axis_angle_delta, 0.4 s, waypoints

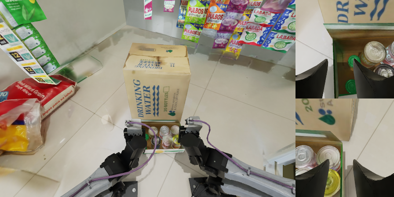R 230 -119 139, 95 -1 -32, -1 -100 0, 40. L 227 118 142, 93 -8 -35, -8 -100 1, 42. Camera -81 65 797, 63 -1 -78, -5 -100 -2

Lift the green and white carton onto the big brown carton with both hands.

right position: 0.0 0.0 -0.1; rotation: 0.39 0.37 -0.84 0.1; gripper: 4.0
left position: 0.1 1.2 -1.2; rotation: 0.64 -0.03 0.77 3.8; gripper: 4.2
